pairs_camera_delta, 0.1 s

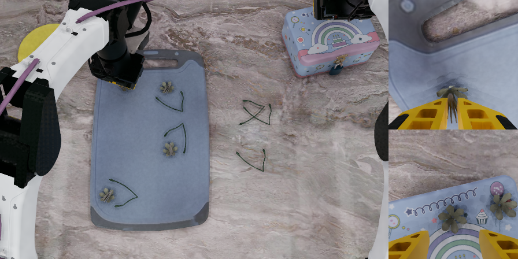R 287 -244 895, 1 -5 100, 100 -4 -1, 45. L -149 -102 938, 2 35 94, 95 29 -13, 8. Camera 871, -2 -36 -93

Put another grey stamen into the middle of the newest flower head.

R: grip=+1 | L: position x=+1 y=-1 z=+2 rotation rx=+0.9 ry=+0.3 rz=-0.7 grip=+14
